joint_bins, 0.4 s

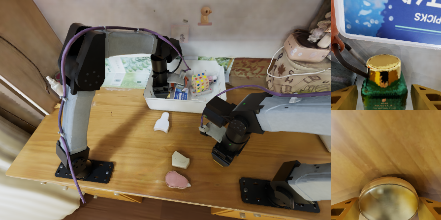R joints 51 76 35 -49 0 -3, 110 -173 14, 0 -1 -100, 81 -58 0, 54. L joints -33 127 101 -64 0 50, 355 80 33, 0 0 -100, -99 -12 0, 50. Camera -103 -35 543, 57 14 -81, 13 -99 -8

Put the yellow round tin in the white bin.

126 124 141 111 128 128 36 128 123 159 93 128 127 140
